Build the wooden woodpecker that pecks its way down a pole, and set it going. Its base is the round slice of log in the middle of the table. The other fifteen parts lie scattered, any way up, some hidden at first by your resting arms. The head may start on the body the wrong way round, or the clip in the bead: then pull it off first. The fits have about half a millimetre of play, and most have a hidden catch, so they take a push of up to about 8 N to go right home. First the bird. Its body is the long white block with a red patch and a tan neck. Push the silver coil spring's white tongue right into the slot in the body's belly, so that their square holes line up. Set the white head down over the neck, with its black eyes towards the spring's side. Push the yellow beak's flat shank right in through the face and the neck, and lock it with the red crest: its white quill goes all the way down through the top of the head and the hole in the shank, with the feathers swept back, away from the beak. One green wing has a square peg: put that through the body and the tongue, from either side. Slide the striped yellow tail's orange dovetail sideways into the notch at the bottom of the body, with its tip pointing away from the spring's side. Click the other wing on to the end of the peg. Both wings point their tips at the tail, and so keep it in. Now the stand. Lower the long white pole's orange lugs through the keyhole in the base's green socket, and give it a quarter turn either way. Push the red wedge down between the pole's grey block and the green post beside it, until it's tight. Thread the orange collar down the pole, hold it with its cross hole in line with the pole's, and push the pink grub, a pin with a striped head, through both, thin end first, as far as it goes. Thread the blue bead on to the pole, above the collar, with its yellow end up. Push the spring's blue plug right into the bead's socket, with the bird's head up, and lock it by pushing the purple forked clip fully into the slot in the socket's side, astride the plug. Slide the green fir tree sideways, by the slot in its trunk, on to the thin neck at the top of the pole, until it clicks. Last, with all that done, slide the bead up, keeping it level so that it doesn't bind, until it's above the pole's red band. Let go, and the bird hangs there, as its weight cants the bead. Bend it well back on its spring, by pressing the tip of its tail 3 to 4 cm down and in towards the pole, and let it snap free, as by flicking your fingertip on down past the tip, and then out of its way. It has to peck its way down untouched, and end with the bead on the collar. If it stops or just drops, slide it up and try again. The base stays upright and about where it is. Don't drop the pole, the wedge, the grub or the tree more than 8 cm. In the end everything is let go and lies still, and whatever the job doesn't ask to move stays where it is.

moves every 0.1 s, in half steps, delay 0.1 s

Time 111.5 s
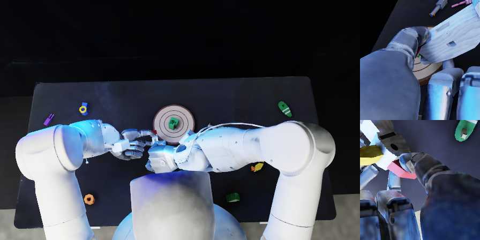C569 R481771317478588542597519513008e565668298 L475780339598510517496593464033e427676297

R500502509 L504498495
R501500507 L505498494
R501500507 L505498494
R501500507 L505498494
R501500507 L505498494
R501500507 L505496494
R501500507 L505496494
R501500507 L505498494
R501500507 L507498494
R501500507 L507496494
R501498507 L505496494
R502498505 L505498494
R502500505 L507498494
R501500507 L505498494
R501500507 L505498494
R501500507 L505498494
R503498503 L505498494
R504498502 L505498494
R502498501 L504498495
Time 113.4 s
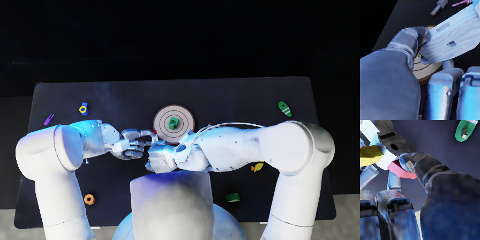C569 R481771318478588542597519513008e564668298 L475781339598510517497593464033e427676297

R503498499 L504498495
R503498499 L503498497
hold
hold
hold
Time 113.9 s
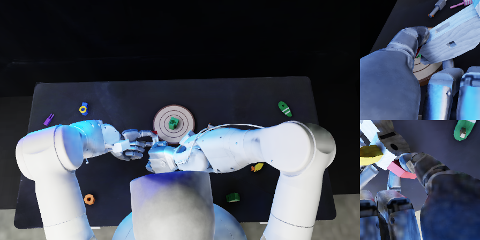C569 R481771317478588542597519512008e565667298 L475780338598510516497593463033e427676297

hold
hold
R501498503500500500521
R501498503500500500521
R501500503501500498512
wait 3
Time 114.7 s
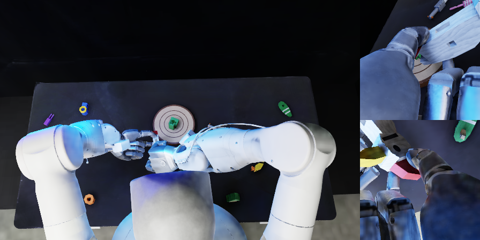C569 R481771317478588542598518512024e565667298 L476780338598509516497593463033e427676297

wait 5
R503490495497502501500
R507480490
R509476489497502501500
R509476491497504501500
R509476491497504501500
R509476491497504501500
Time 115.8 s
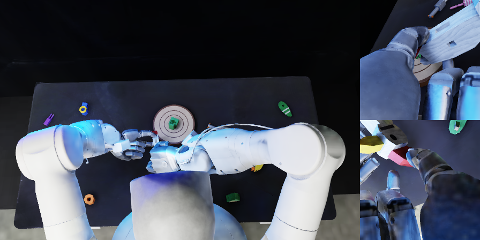C569 R483766315479589540598519510024e568663295 L476780338598510516497593463033e427676297

R507484494
R512490497493506501535
R521488497488510503535
R525486498488512503516
R525488498488512503500
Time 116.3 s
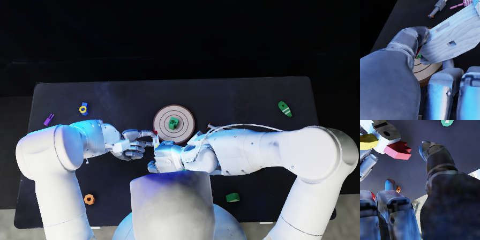C569 R487761313479591535598521502057e574661292 L476780338598510516497593463033e427676297

R514492498492506503500
R516494499492508503500
R524494496490512502500
R528494497488512503500
R528494497488510503500
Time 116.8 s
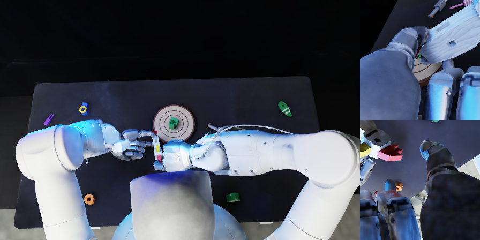C569 R492759312480594528597524490058e580661290 L476780338598510516497593463033e427676297

R519496498492508503500
R518500499490508502500
R525502498488512503500
R528502497488514503500
R526502496488512503500
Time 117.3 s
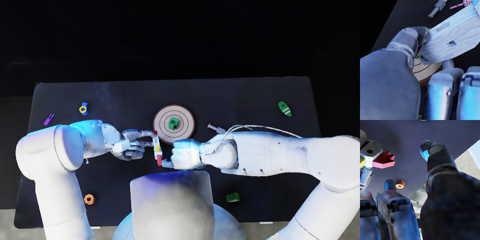C569 R499759312480596520595524479058e587662287 L476780338598510516497593463033e427676297

R525506498485512504500
R525510498482514505500
R525512498485514504500
R517510497490510502500
R512514497488512503500
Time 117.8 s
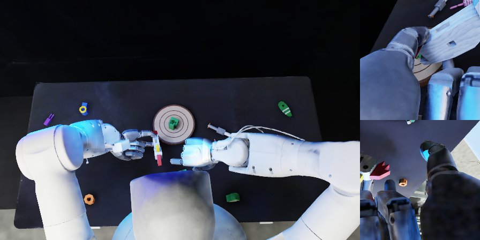C569 R505761311478597509590524464058e593664284 L476780338598510516497593463033e427676297

R515522496483514503500
R515524496482516505500
R508516497489510504500
R503518497490508502500
R503524497488512503500
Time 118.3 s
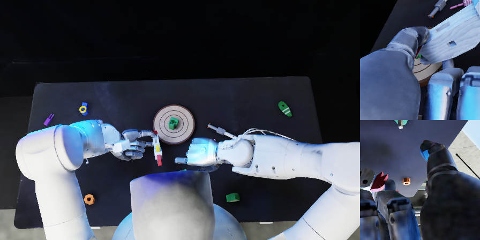C569 R508766310475597500585521451058e596669285 L476780338598510516497593463033e427676297

R503528497485514504500
R503524499488512503500
R497522497488510501500
R495526497488512503500
R495528497488512503500
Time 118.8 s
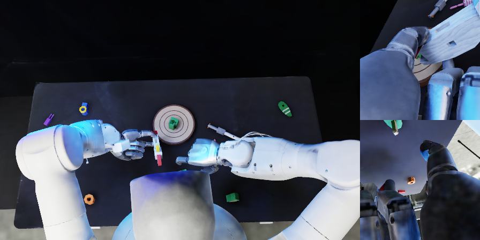C569 R508772309472596491578517440058e596674287 L476780338598510516497593463033e427676297

R493528497488512503500
R495520497492508503500
R494518499492508503500
R491524500490510502500
R490526498488510501500
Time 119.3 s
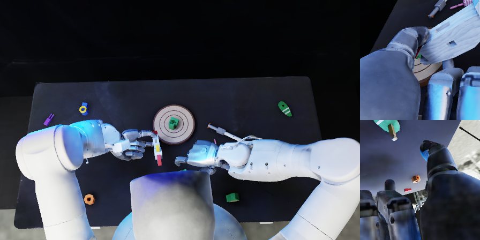C569 R506778309468593484572513431058e594680290 L476780338598510516497593463033e427676297

R488526497488510503500
R490524498490510502500
R490520498490508502500
R489520499490508502500
R490520498490508502500
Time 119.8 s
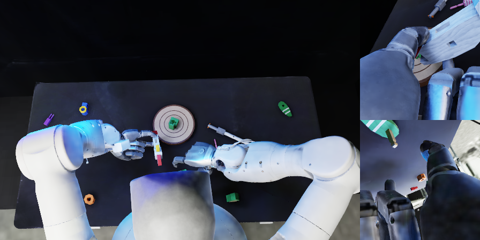C569 R503785309464591478565507424058e592686293 L476780338598510516497593463033e427676297

R490518498492508503500
R492514498492508503500
R494514499493508501500
R495512497496504500500
R496510498
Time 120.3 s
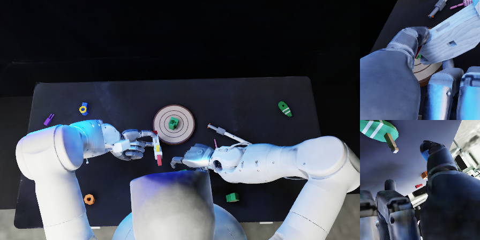C569 R501789308461588474560503420058e591691294 L476780338598510516497593463033e427676297

R498510499497502501500
R498512499
R498510499
R498508499498502499500
R498508499
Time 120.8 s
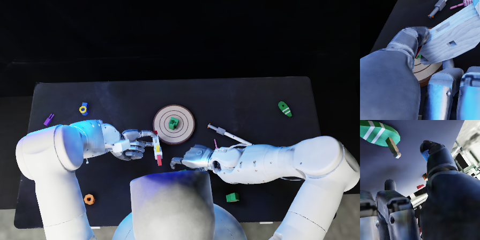C569 R500791308460588473558502419058e590693295 L476780338598510516497593463033e427676297

R500508500
R500508500
R500508500499502502500
R500508500
R500508500
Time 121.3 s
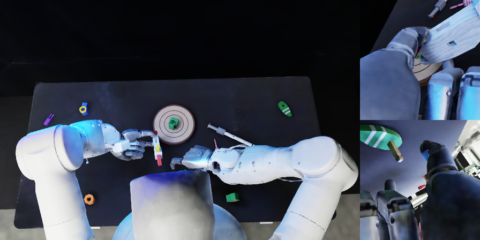C569 R500793308459587473557501418058e589695295 L476780338598510516497593463033e427676297

R498508499498500499500
R498508499
R499508497497502501500
R499508497
hold
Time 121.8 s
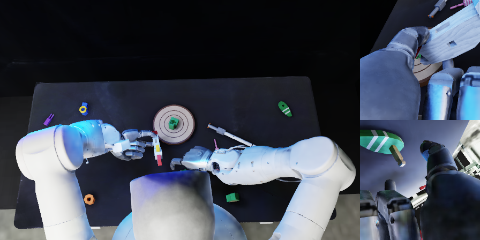C569 R500795308459587472556500417058e589696296 L476780338598510516497593463033e427676297

hold
hold
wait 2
R496508500500498500484
R490516502500498500484
R489516499498498499495
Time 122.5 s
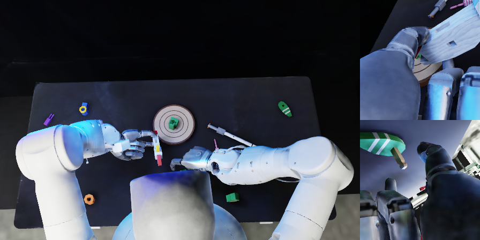C569 R499797308459587472557500418047e588697296 L476780338598510516497593463033e427676297

R491514500
R496510500
R496510498
R494510499
R493510501
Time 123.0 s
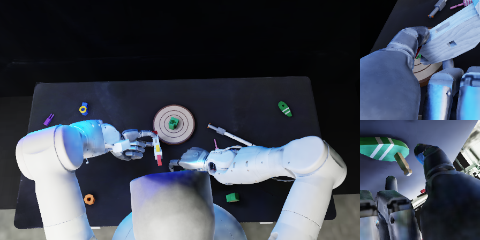C569 R497800308459586471558499418044e585700297 L476780338598510516497593463033e427676297

R495510502
R496510500
R496508500
R496508500500498500500
R497506501
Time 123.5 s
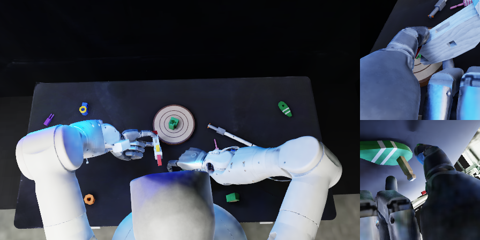C569 R496803308459586470558499418044e584702298 L476780338598510516497593463033e427676297

R498506499
R498506499
R499506497
R499506497
R498508499
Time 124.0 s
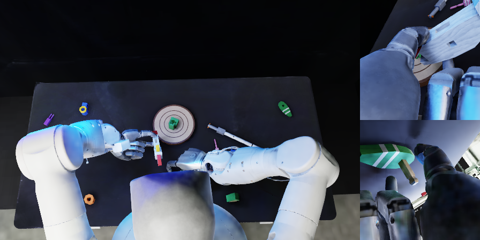C569 R495804308459586470558499419044e583704298 L476780338598510516497593463033e427676297

R500508500
R500506500
R498506499
R499506497
R499506497
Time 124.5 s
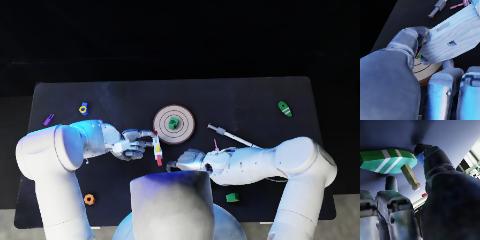C569 R495806308459586470558499419044e582705298 L476780338598510516497593463033e427676297

hold
hold
hold
hold
R502500501500500500460
R502500501500500500460
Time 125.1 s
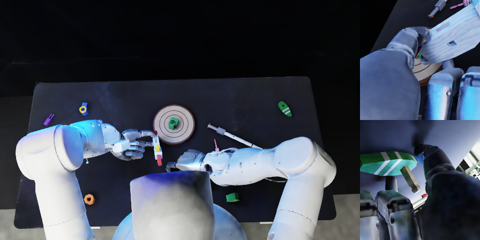C569 R495806308459586470559499419035e582705298 L476780338598510516497593463033e427676297

R501500503500500500477
R501498498500500500477
R501498498500500500477
hold
hold
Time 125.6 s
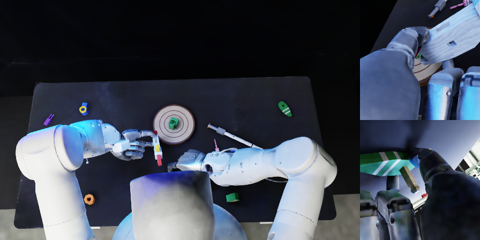C569 R495806308459586470558499419027e582705298 L476780338598510516497593463033e427676297

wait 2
R500488500
R500476500
R499474502
R499474502
R499472502
R501484503
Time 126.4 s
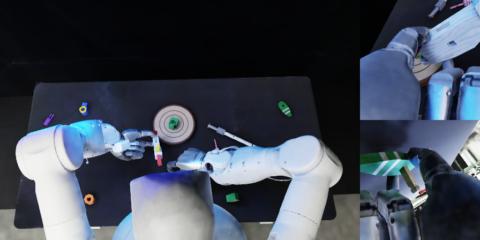C569 R495800307459586470559500419027e584701298 L476780338598510516497593463033e427676297

hold
hold
hold
R500488500
R500476500
R500478500
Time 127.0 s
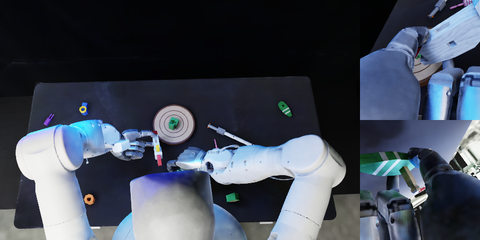C569 R495797307459586470559499419027e585699298 L476780338598510516497593463033e427676297

R500490500
hold
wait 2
R497500505500502500490e506508496
R493498521499508502490e524530487
R497498540501514503490e541552473
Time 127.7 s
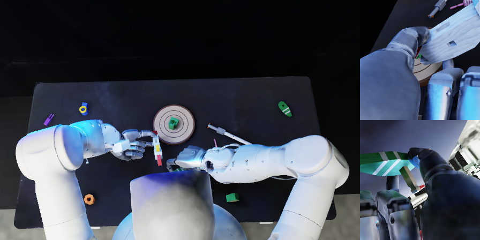C569 R494794309459586471557500418027e587699296 L476780338598510516497593463033e427676297

R515502558503520499490e551560460
R541508569504524495490e552558454
R555512567504522491490e545546455
R544510544502516492490e528526469
R519506515501508498490e510510487
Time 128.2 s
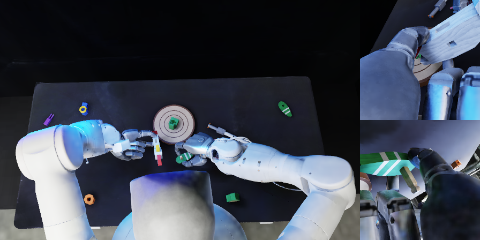C569 R502795324457588481542501409027e599712287 L476780338598510516497593463033e427676297

R504502502
hold
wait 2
R496500498e501504498
R488496501502500501490e502518492
R480490506505502503490e503532484
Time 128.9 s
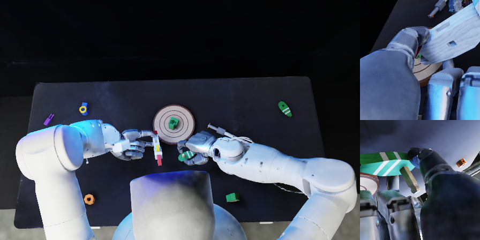C569 R502795326457589483540501408027e600714284 L476780338598510516497593463033e427676297

R480488511507506503490e504542478
R486486516507508503490e507548470
R497486525508512502490e507550466
R512490532507516499490e508546464
R522494530506516496490e507538466
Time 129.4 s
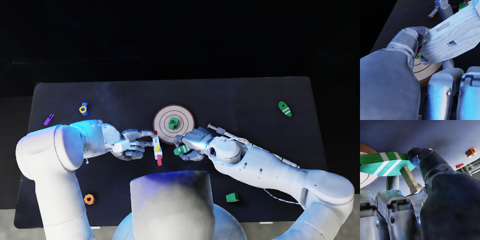C569 R499792331454589493532509406027e601725278 L476780338598510516497593463033e427676297

R524496524506512496490e506528472
R517498516503508499490e504516482
R506500505e501506494
hold
hold
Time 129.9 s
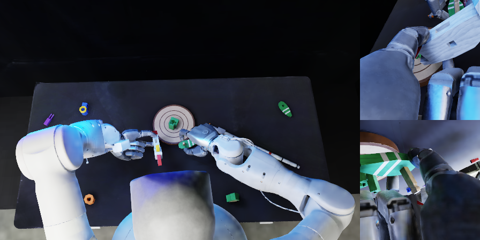C569 R503791336455590500525512404027e602731272 L476780338598510516497593463033e427676297

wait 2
R495502497e496506498
R479504488501502503490e491522491
R459504475499504506490e481542478
R449504468498510510490e474560466
R451504467497516512490e468570450
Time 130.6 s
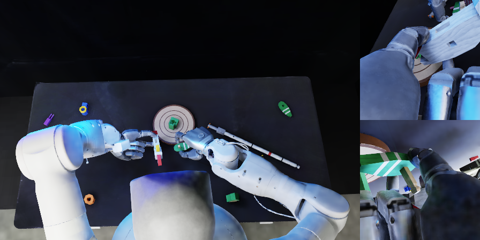C569 R497791332453588501521513403027e599737268 L476780338598510516497593463033e427676297

R461504469495522511490e462574434
R480506476491530509490e460572420
R504512482490534507490e459564411
R526518486489538504490e460552405
R543524487488540501490e464538406
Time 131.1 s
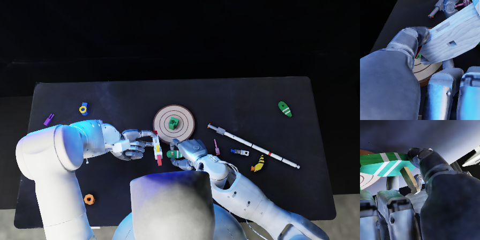C569 R493793327448585510494508401027e590755249 L476780338598510516497593463033e427676297

R552530487488536497490e470526418
R547526489491528496490e476516436
R530516492495516497490e486508463
R511506496e495502487
hold
